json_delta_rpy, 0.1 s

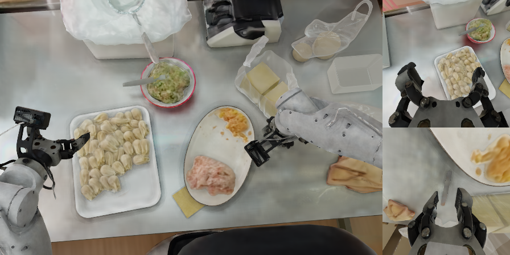R 440 -237 33, 1 0 -100, 87 49 1, 42. L 462 342 201, 79 -23 -57, -28 -96 1, 120. Camera 191 38 1005, 30 -2 -95, -8 -100 0

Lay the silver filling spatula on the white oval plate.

{"right": {"position": {"x": -1.3, "y": 0.8, "z": -2.9}, "rotation": {"roll": 0.3, "pitch": 0.2, "yaw": -0.1}, "grip": 0.34}}
